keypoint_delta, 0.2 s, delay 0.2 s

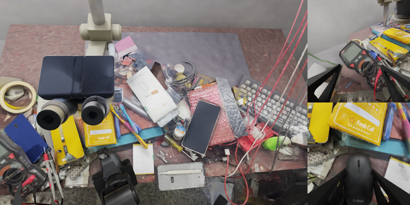R -62 617 45, -24 84 49, 90 0 44, 60. L -317 510 -4, -9 33 94, 94 33 -2, 99. Camera 634, 10 91 39, 99 -11 0

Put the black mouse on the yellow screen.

R502455493502496508490497503
